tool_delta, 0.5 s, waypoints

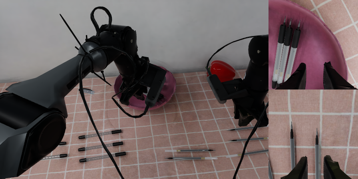R 251 500 367, 0 100 -2, -10 2 100, 17. L -10 472 449, 19 96 20, -43 26 -86, 19. Camera 557, -5 71 70, 100 7 0

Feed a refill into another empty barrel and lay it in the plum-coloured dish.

R500500500500500500501 L460602492475483433501
